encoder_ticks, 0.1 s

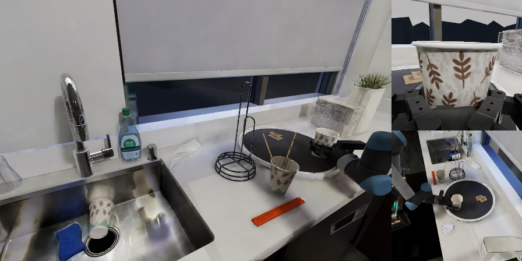R joints -223 -62 121 -58 67 180, 615 -262 77, 94 -35 0, -35 -94 0, 69. Camera 129 555 457, 84 -35 -41, -37 -93 3
-492,1337,3427,1383,2810,4097,69

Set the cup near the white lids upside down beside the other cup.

-492,1292,3422,1433,2810,4097,69
